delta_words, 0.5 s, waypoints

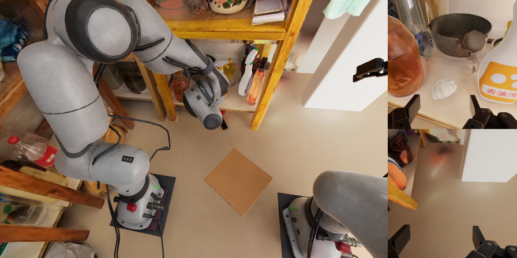R 486 398 387, 8 88 46, 99 0 -17, 88. L -16 708 636, -10 54 83, 99 0 12, 75. Camera 783, -8 85 52, 100 9 0

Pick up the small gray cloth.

L left 17 down 55 away 57 tipnear 2 cw 5 open 1
